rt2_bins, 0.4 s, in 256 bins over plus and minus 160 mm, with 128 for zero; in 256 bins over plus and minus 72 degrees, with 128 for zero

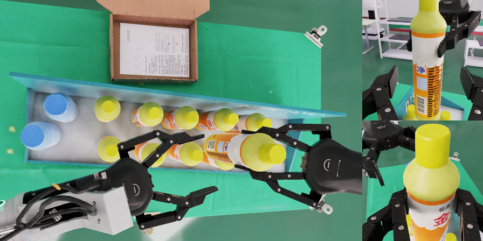R 428 -35 461, 23 91 -35, 97 -24 0, 47. L 411 22 448, 22 -98 0, -98 -22 0, 76. Camera 464 180 889, 2 -26 -96, -3 -96 26

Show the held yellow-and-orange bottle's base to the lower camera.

0 128 128 128 128 128 128 180 130 122 120 128 128 128 75
